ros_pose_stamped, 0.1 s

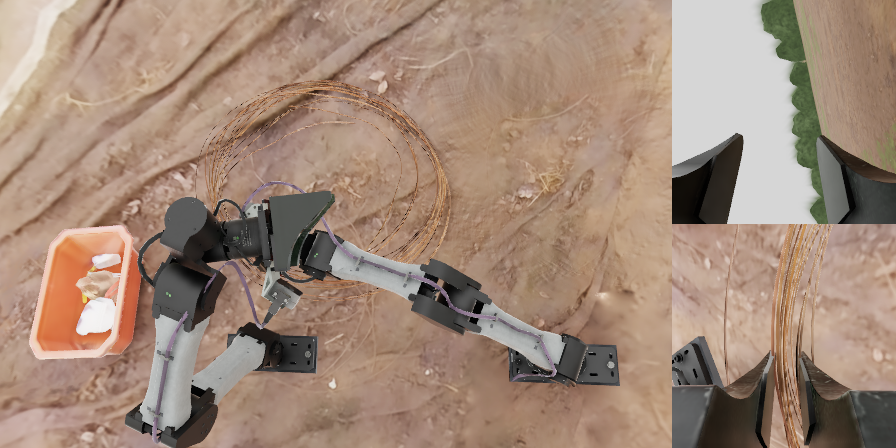R 193 319 404, 10 80 -60, 80 -42 -42, 18. L 197 95 834, 14 -99 -6, 26 10 -96, 61. Camera -33 -64 1575, 25 18 -95, 4 -98 -18
right_pose: {position: {x: 0.1927, y: 0.3192, z: 0.4044}, orientation: {x: -0.807, y: -0.384, z: -0.242, w: 0.378}}
right_gripper: {position: 0.0182}
left_pose: {position: {x: 0.1966, y: 0.0949, z: 0.8344}, orientation: {x: 0.047, y: 0.727, z: -0.671, w: 0.140}}
left_gripper: {position: 0.0606}

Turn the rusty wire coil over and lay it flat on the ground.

right_pose: {position: {x: 0.1953, y: 0.3136, z: 0.3327}, orientation: {x: -0.819, y: -0.414, z: -0.248, w: 0.311}}
right_gripper: {position: 0.0000}
left_pose: {position: {x: 0.1967, y: 0.0946, z: 0.8343}, orientation: {x: 0.047, y: 0.727, z: -0.671, w: 0.140}}
left_gripper: {position: 0.0613}
